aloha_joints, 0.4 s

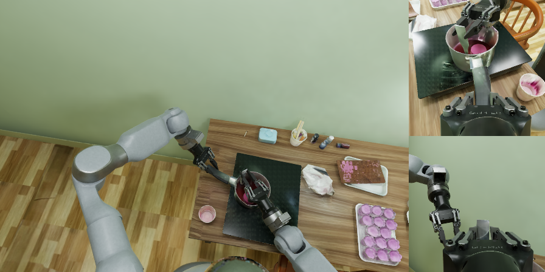R joints -78 45 -2 112 34 16 2, 457 -78 211, 83 56 6, 56 -82 -10, 26. L joints -19 -55 80 -69 -45 -7 69, 472 36 150, -31 -56 -77, -88 48 0, 31. Camera 33 54 1288, 47 3 -88, 9 -100 1
[-0.329, -0.968, 1.394, -1.208, -0.778, -0.118, 1.209, 0.30, -1.367, 0.794, -0.039, 1.958, 0.589, 0.284, 0.035, 0.26]

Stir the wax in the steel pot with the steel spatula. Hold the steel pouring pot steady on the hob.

[-0.329, -0.968, 1.394, -1.208, -0.778, -0.118, 1.209, 0.23, -1.356, 0.800, -0.036, 1.957, 0.635, 0.262, 0.026, 0.15]
